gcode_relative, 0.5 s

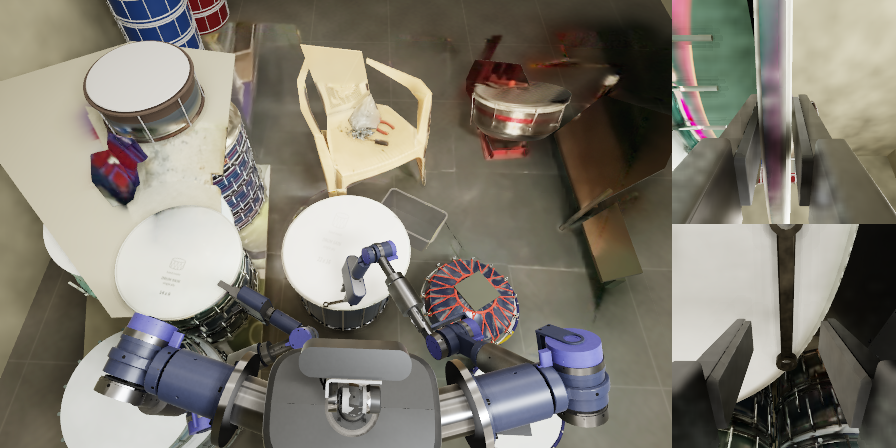R 403 26 532, -10 24 -97, -98 -22 5, 36. L 306 395 854, 47 88 0, 1 0 100, 14. Camera -119 16 2027, 49 3 -87, 4 -100 -1

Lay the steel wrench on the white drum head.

T1 G91 G1 X-5.5 Y11.7 Z-30.5 A0.0 B-0.1 C0.7 S27.0
T2 G91 G1 X0.0 Y0.0 Z0.0 A0.0 B0.0 C0.0 S0.0
